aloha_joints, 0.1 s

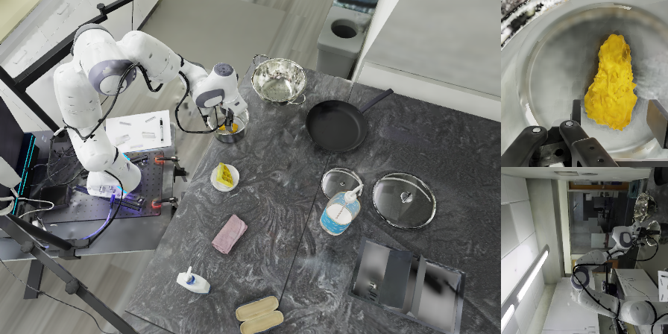R joints 25 16 -2 -135 -1 151 30, 466 205 43, -1 0 -100, 14 99 0, 58. Camera 519 -640 1291, 1 45 -89, 100 -8 -2
[0.436, 0.276, -0.028, -2.364, -0.017, 2.638, 0.531, 0.65]

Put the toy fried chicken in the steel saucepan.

[0.438, 0.103, -0.028, -2.366, -0.021, 2.474, 0.533, 0.65]
